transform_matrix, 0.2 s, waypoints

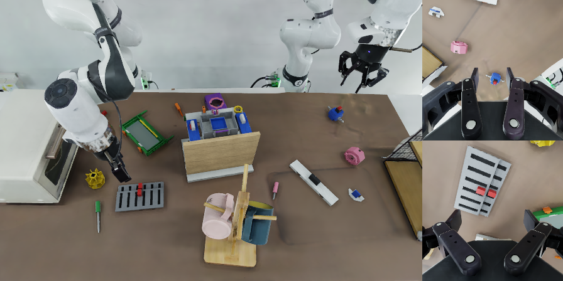R 620 -284 155, -3 14 -99, -89 -45 -4, 88. L 411 429 316, 0 0 -100, -69 -73 0, 45. Camera 1031 -35 884, -58 3 -81, 1 100 2
right matrix: 0.451 -0.892 -0.027 0.620 -0.882 -0.450 0.140 -0.284 -0.137 -0.039 -0.990 0.155; gripper: 0.088
left matrix: 0.728 -0.686 -0.002 0.411 -0.686 -0.728 0.004 0.429 -0.005 -0.002 -1.000 0.316; gripper: 0.045

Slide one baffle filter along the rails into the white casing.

right matrix: 0.224 -0.974 -0.036 0.659 -0.947 -0.226 0.226 -0.321 -0.229 -0.017 -0.973 0.114
left matrix: 0.729 -0.685 -0.001 0.411 -0.685 -0.729 0.004 0.429 -0.004 -0.002 -1.000 0.316
